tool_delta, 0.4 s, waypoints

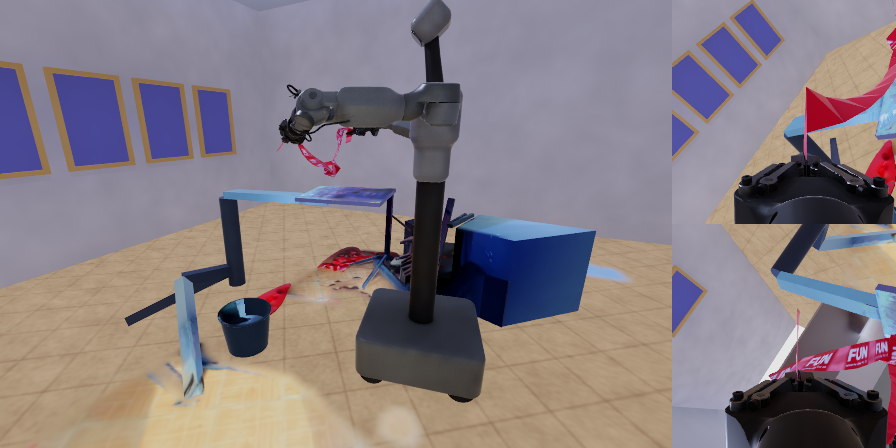R 64 36 1996, -84 23 -49, 53 55 -65, 2. L -187 43 1185, -43 31 85, 77 62 17, 2. Camera 311, 0 29 96, 100 2 0

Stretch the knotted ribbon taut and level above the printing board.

R522498474499510495498 L500500500500500500498
